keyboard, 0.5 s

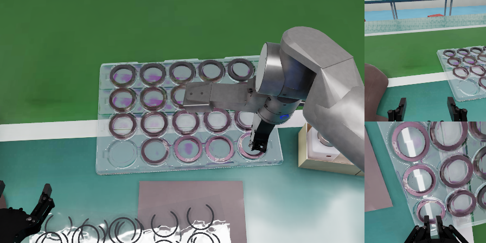R 136 663 274, -1 100 3, 19 -3 98, 11. L -264 590 155, 6 31 95, 100 2 -6, 70. Camera 705, -1 90 43, 100 1 0

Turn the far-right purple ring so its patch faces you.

R> d3 f24 w1 i1 q1 l1 z20
